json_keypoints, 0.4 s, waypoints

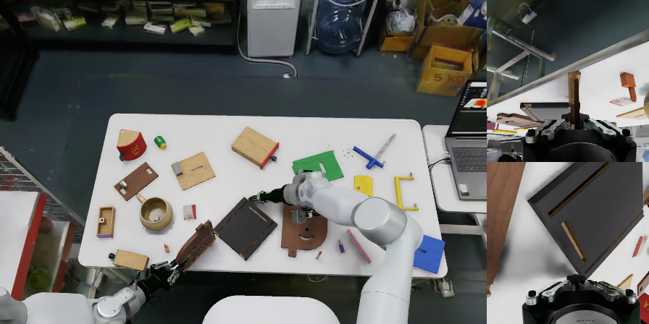R 593 5 10, 20 68 -71, -31 73 61, 0. L 362 202 66, 66 -56 -50, 65 76 0, 12. Camera 48 -13 1338, 46 3 -89, 3 -100 -2
{"right": {"points": [569.0, -76.1, 94.7, 596.0, -2.1, 3.7, 589.9, 12.5, 15.9]}, "left": {"points": [282.6, 268.6, 126.0, 372.1, 213.7, 65.8, 351.4, 189.3, 65.7]}}

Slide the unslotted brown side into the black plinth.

{"right": {"points": [568.3, -75.7, 94.2, 595.3, -1.6, 3.2, 589.2, 13.0, 15.5]}, "left": {"points": [289.3, 262.1, 127.2, 375.0, 202.4, 67.2, 362.1, 187.2, 67.2]}}
